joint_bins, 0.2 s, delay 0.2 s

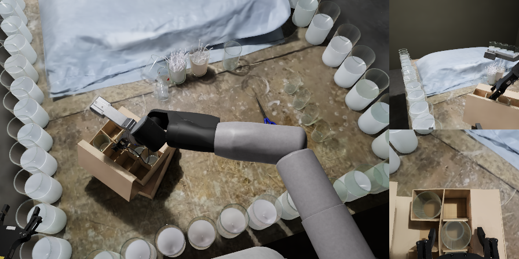R joints 85 -1 -100 -60 116 41 -32, 548 160 157, 42 32 -85, 62 -79 0, 69. L joints 31 27 -56 -117 -31 30 -58, 363 427 294, 90 -36 -26, -37 -93 0, 70. Camera 119 56 1093, 38 -11 -92, -29 -96 0

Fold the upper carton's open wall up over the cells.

130 128 129 128 130 129 127 255 128 128 128 128 128 128 128 255
